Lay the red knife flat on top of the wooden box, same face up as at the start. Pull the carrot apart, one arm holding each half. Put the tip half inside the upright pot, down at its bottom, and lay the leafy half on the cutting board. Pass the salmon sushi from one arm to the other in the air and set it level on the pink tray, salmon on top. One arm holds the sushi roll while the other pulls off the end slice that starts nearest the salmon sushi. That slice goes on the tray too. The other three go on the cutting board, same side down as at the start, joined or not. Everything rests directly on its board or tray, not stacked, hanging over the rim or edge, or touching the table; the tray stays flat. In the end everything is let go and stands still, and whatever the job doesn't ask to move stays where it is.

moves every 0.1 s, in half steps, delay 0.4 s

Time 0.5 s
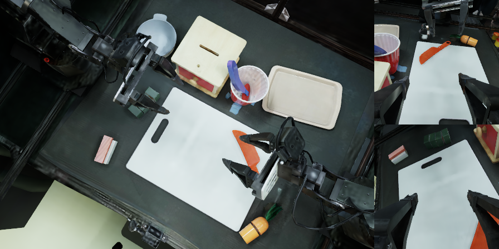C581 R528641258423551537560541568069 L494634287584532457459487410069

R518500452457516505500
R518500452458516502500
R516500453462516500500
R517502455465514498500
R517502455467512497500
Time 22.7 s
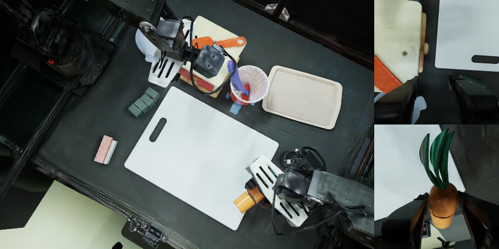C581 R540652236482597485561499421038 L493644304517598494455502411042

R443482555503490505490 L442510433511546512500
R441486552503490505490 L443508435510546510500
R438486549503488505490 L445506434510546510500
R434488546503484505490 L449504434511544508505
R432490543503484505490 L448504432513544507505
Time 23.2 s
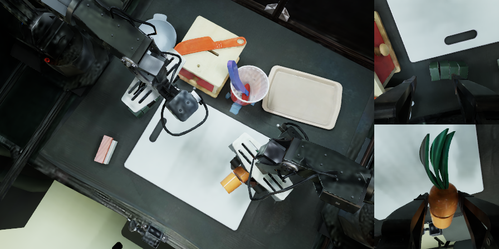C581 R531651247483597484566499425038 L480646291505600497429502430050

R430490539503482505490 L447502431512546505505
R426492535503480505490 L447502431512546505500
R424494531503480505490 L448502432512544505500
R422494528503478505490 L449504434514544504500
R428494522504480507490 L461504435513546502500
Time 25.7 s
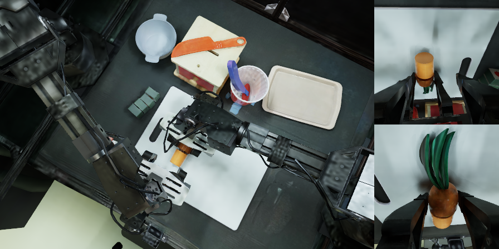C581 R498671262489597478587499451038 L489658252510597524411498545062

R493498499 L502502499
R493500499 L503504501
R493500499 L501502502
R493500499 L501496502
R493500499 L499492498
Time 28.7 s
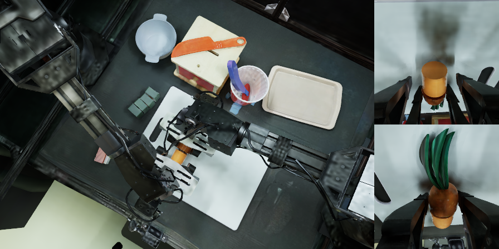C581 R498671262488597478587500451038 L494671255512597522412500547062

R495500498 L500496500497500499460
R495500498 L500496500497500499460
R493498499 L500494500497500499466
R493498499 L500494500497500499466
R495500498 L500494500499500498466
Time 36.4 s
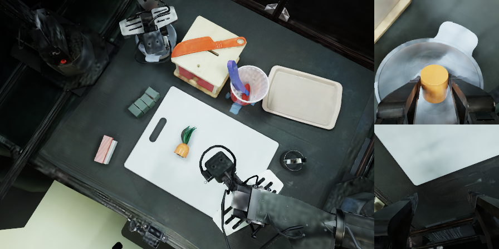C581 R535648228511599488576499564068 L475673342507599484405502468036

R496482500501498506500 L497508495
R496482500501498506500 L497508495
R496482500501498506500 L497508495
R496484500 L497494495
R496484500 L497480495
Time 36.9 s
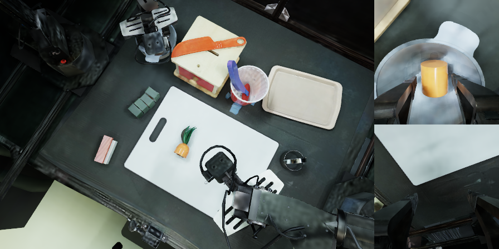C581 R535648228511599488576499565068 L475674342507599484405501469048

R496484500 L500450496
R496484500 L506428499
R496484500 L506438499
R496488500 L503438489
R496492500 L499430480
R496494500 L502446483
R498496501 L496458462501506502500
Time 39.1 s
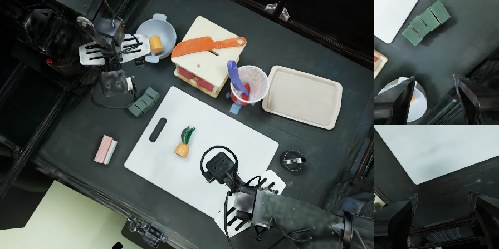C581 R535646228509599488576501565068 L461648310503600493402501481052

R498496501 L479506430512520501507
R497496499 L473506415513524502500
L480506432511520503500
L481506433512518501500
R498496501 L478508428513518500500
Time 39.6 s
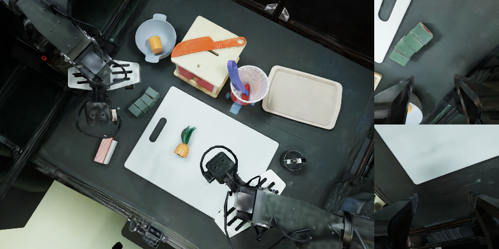C581 R535646228509599488576501565068 L455650297501600501400501494059

R496496500 L468508415513524500500
L476506433510520502500
R498498501 L478506433509518500507
R498498501 L477506426512518498507
R496498502 L468508415514522497505
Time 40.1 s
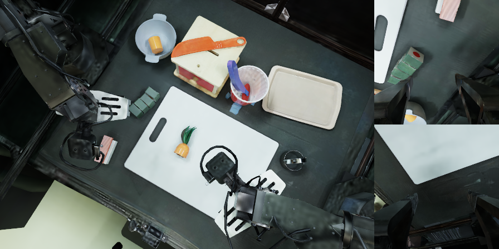C581 R535646228509599488576501565068 L450651282502600509400501508059

L473506433511518499500
L475512436511516499500
L478516437511516499500
L476518438508516498500
L480514454506512499500
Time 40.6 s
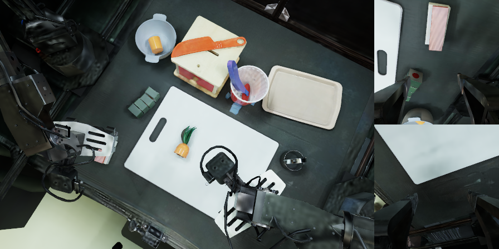C581 R535646228509599488576501565068 L445652268505598517403501522066

L489520470504506498500
L494524476502504499500
L493526479
L492524481502504499500
L493520483
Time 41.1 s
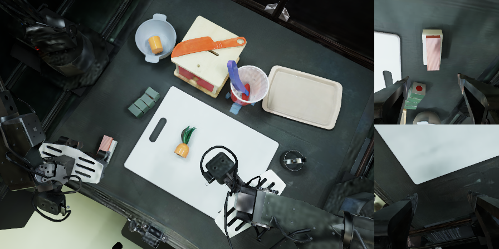C581 R535646228509599489576501565068 L442656260508597522405501530066

L494514485
L495514487
L496516488
L494518489
L495516491
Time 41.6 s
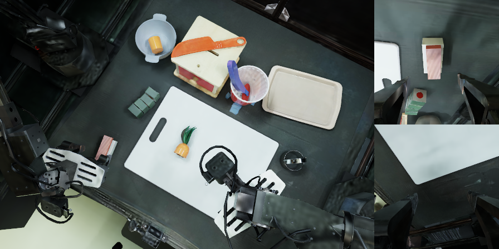C581 R535646228509599489576501565068 L441660258509597523405501531066

L494512497
L493510499
L495508498
L494506497
L494506497
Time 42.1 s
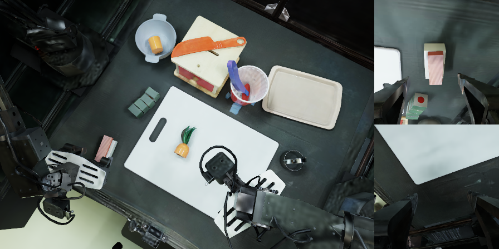C581 R535646228509599489576501566068 L441662257509597522405502531066

L494506497
L494506497
L494504497
L494504497
L495504498
L495504498
L496502497
L496502497
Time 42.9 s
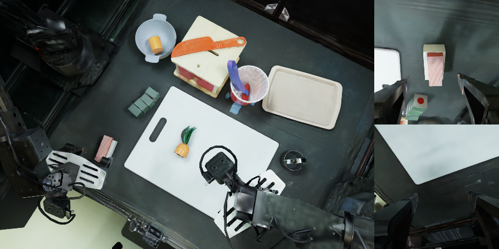C581 R535646228509599489576501566068 L441663257509597523405501531066

L496502497
L496502497
L496502497
L496502497
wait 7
L502510499
L502522499
L500534500
L501540506
L500538509
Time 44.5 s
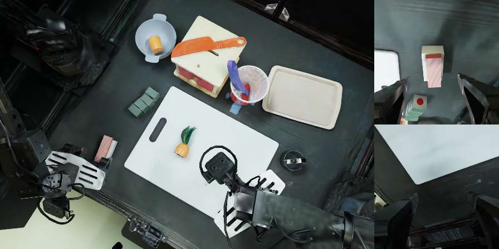C581 R535646228509599489576501566068 L441664257509597523405501532066

L500532509
L500528509
L502520508
L501520511
L501520511
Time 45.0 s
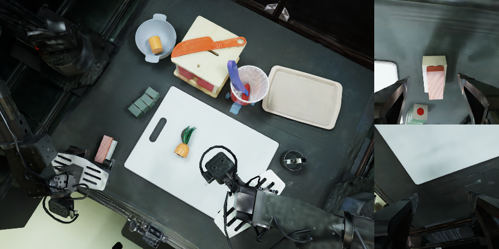C581 R535646228509599489576501566068 L441670256509597522405501532066

L501522511
L503520510
L501514511501500502460
L502508512501500502460
L501504511503500501460
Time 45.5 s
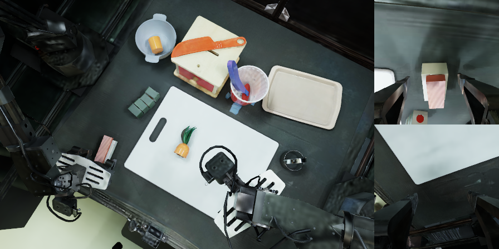C581 R535646228509599489576501566068 L441674255509597522405501532066

L503504510503500501466
L501504511503500501466
L503504510503500501466
L501504511
L503504510
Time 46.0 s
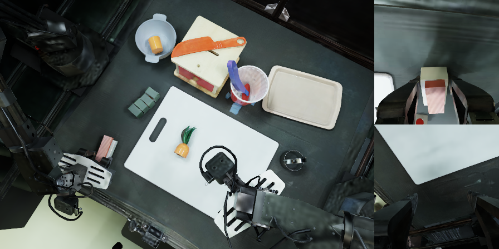C581 R535646228509599489576501566068 L441675256509597522405501533035

L503504510
L501504511
L503504510
L503504510
L503504510
L503504510
L502504508
L501504511
L503504510
L501504511
L502502508
L503504510
L502504508
L500504509
L500504509
L500504509
L502502508
L500504509
L500504509
L503504510
L502502508
L502502508
L503504510
R500498500500498500500 L502490508
R500498500502496499500 L503476510
R497498499500490500500 L504448507
R495496498500484500500 L504420500497498499490
R495498498500486500500 L505432497
R493496495499482498500 L510442497496490500490
R491496496499478498500 L515444499496482500490
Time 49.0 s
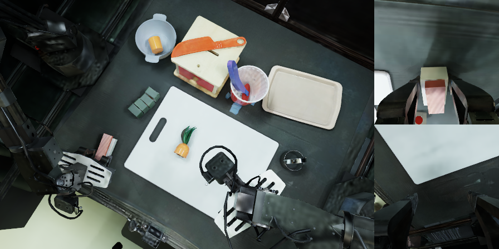C581 R535646228509599489574501567068 L440673257509596525406500533035

R488494495499472498500 L524450503496470500490
R489496497499472498500 L531462506495460498490
R488496495499472498500 L534474509495454498490
R488494495501472497500 L536478508495454498490
R488494495499472498500 L536480508496454500490
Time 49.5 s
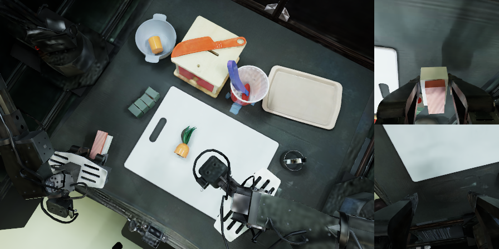C581 R534645228511599489564501577068 L442662258506596526403500524035

R489494497499472498500 L536482508496452500490
R489494497499472498500 L536484508497452499490
R488494495502472499500 L534486509497452499490
R490496494501470497500 L534486509497454499490
R490494494499470498500 L534488509498452501490
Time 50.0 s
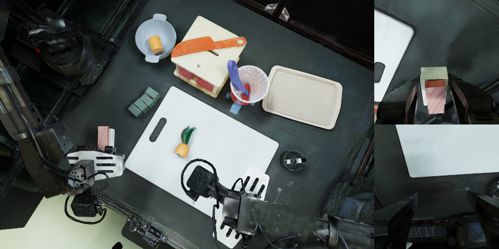C581 R532643228515598491547501588068 L448659260498597526401501489035

R488494495500472500500 L535490511500452500490
R488494495500472500500 L537490510500452500490
R488494495502472499500 L535490511498454501490
R488494495501472497500 L537490510497454499490
R490494494501472497500 L537490510497452499490
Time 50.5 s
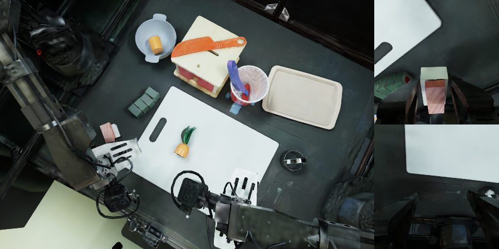C581 R530642228518598494527501596068 L455657263490597523411502455035

R488494495499470498500 L534490509498452501490
R488494495499470498500 L535490511498452501490
R488494495502472499500 L537490510499452498490
R489494497502472499500 L537488510499452498490
R488492495502472499500 L535488511498454501490
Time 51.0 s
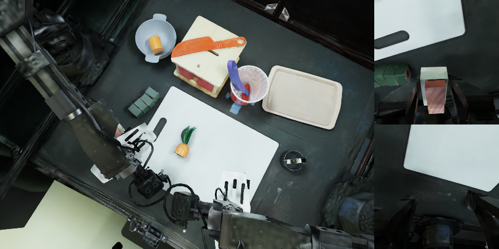C581 R528641228520598499506500600068 L462656265483597518433502426035

R488492495499472498500 L537490510498454501490
R488494495499472498500 L538490512498452501490
R490494494502472499500 L537488510499452498490
R490492494502472499500 L537488510499452498490
R490492494502470499496 L537488510497454499490
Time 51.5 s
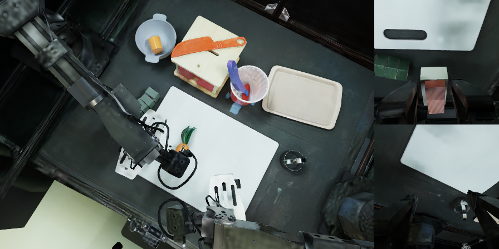C581 R527640228521598503485500599068 L468654267478597511463502407035

R488492495502470499500 L538490512497454499490
R488494495500472500500 L540488511497452499490
R488494495500472500500 L539488509499452498490
R487494493500472500500 L539490509499452498490
R488494495502472499500 L538490512499454498490
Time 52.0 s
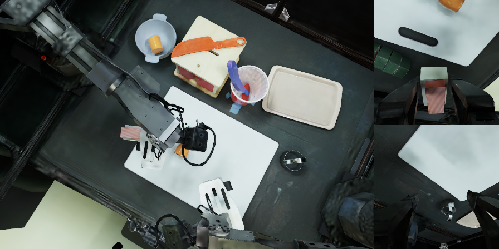C581 R525638228521597508464500593065 L475653269475597503498503400035

R487492493502472499500 L540488511498454496490
R487492493502472499500 L540488511498454496490
R484492499502472499500 L540488511496452497490
R481494503502472499500 L540486511496452497490
R474494511500472500500 L542486507498452496490
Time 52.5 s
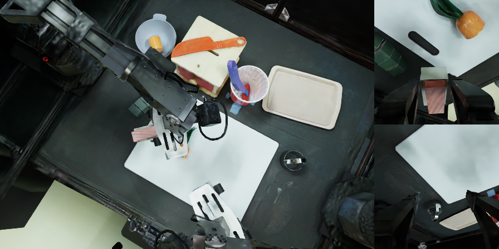C581 R523637228520597513446500584065 L482652271476597495534504406035

R470494516500472500500 L547484500498454496490
R463496524500474500500 L559486482498456496490
R459496533500474500500 L570490465499456498490
R471498527500484500500 L551494473497470499490
R473498530501488502500 L548494468496476497490
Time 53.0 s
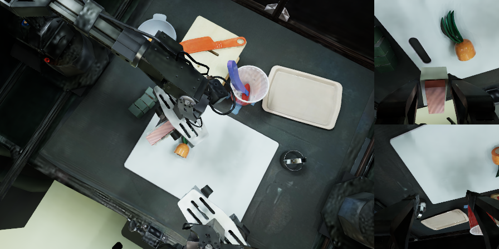C581 R518636230517597517428500570065 L490650272480597487565503424035

R469496532501488502500 L554496458499476498490
R464498535500486500500 L561496449499474498490
R465502537500486500500 L549510456499480498490
R467504536500486500500 L535518463498486496490
R473504530501490502500 L524520473498492496490
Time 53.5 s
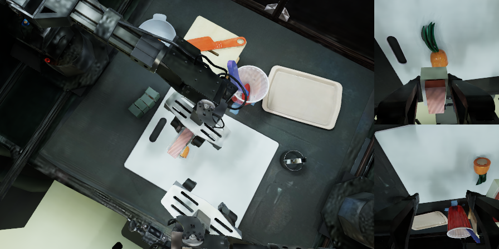C581 R511636235515597520419501558065 L502650265485597483583503444035

R482510525501494502500 L517516484
R488514520500494500500 L508512489
R491514516 L505508493
R493512513 L502502495
R497512511 L498498496
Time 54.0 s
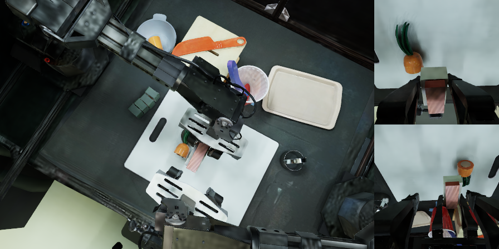C581 R505638241514597521414501551065 L510655259487597482588503453035

R498512510 L496496497
R504514507 L496496497
R506516506 L496496497
R506516506 L496496497
R506512503 L496496497
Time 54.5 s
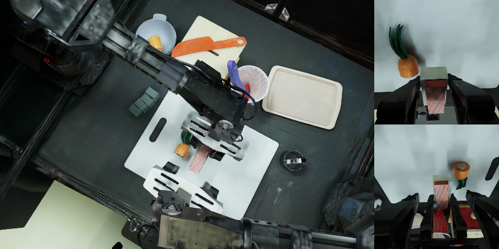C581 R504641244513597521413501549065 L511657258488597481588502453035

R506508503 L496496497
R506504503 L496496497
R506502503 L496496497
R506502503 L497496499
R506502503
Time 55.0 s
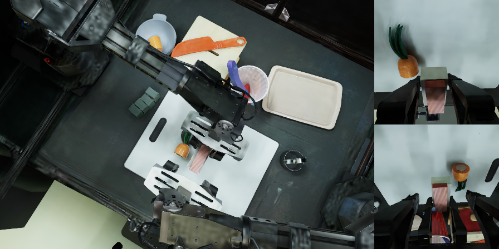C581 R504643244512597521413501549065 L511657258488597481588502453035

R506502503 L498496501
R506502503 L500496500
R506502503 L500496500
R506502503 L500494500
R506502503 L500494500
R506502503 L500494500
R505502502 L500494500
R504502503 L500494500
L500494500
L500494500
R506508515499500503500 L500494500
R511516528 L500496500
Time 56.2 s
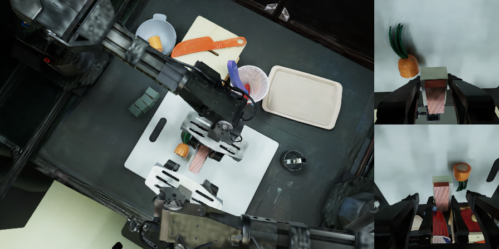C581 R504643245513597521413501549065 L510657258488597481588502453035

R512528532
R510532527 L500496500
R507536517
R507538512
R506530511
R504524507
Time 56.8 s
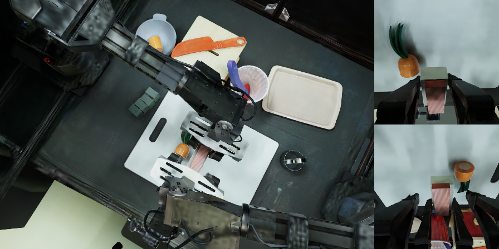C581 R506650249513597521413502549065 L510657258488597481588502453035

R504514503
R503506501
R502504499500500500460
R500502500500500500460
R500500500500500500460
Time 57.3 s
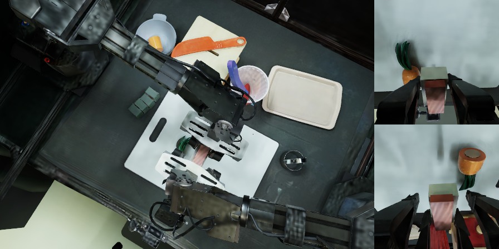C581 R507656251512597521413500549065 L510657258488597481588502453035

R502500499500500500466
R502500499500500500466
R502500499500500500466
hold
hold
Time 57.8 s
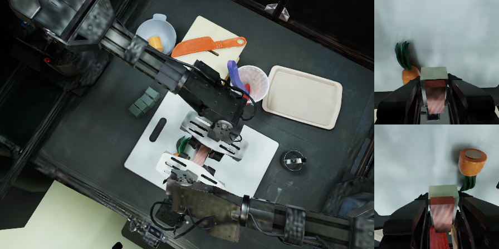C581 R507656251512597521413500549036 L510657258488597481588502453035

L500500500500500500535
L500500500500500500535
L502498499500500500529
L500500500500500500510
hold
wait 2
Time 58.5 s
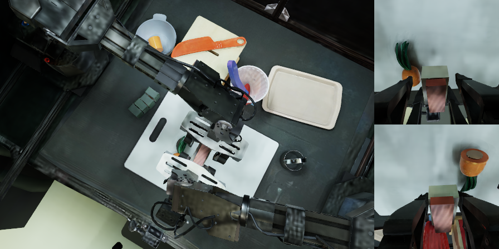C581 R507657251512597521413501548036 L510657258488597481588502453068

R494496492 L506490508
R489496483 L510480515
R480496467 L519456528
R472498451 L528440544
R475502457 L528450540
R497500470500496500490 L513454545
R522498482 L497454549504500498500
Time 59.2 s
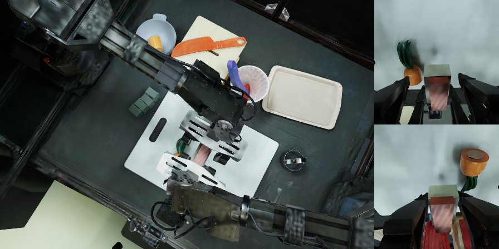C581 R507656250512597521413500549036 L510655259487597481587503451068

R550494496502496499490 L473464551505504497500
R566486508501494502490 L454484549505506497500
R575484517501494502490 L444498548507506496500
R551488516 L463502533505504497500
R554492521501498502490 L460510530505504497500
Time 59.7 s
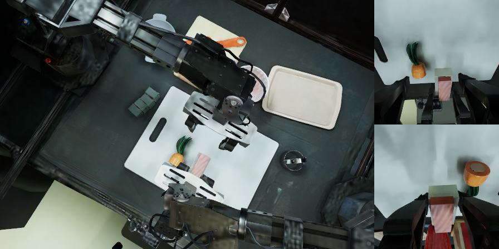C581 R509656245513597521412501548036 L510644267488598482587501451068

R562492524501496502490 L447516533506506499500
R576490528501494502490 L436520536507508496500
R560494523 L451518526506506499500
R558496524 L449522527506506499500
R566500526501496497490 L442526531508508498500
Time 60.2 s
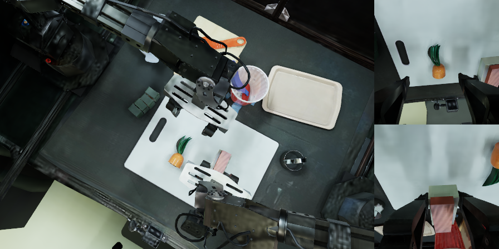C581 R523654248511597522410500545036 L499643275490598485585501447068

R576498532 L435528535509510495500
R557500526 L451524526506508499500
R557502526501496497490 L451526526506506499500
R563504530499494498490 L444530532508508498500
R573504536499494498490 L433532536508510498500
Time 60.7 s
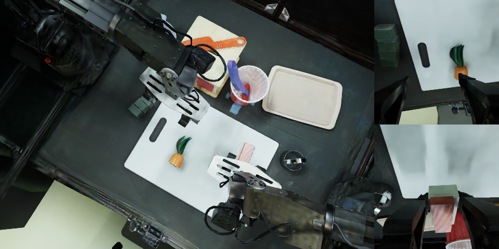C581 R537652253510597523409499542036 L486646282493599490581500442068

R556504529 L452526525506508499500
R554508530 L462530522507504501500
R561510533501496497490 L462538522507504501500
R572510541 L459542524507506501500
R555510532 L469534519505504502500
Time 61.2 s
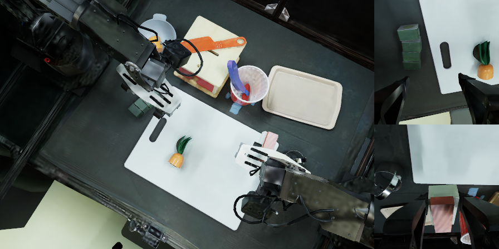C581 R551651260509597523408499539036 L475649287496600493578499437068

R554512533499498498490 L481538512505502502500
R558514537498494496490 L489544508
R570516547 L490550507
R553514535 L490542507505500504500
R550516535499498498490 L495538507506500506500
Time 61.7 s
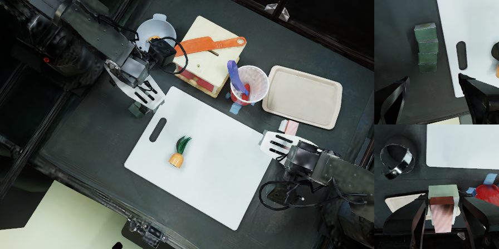C581 R563651266508597524407499536036 L468654291498600495575498434068

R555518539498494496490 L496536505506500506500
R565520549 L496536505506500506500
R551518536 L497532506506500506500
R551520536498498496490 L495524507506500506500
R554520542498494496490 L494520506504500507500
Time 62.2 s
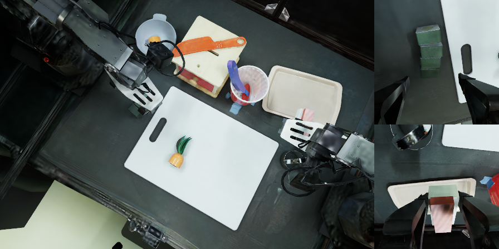C581 R575652275507597525405499532036 L467659291499600495575497434068

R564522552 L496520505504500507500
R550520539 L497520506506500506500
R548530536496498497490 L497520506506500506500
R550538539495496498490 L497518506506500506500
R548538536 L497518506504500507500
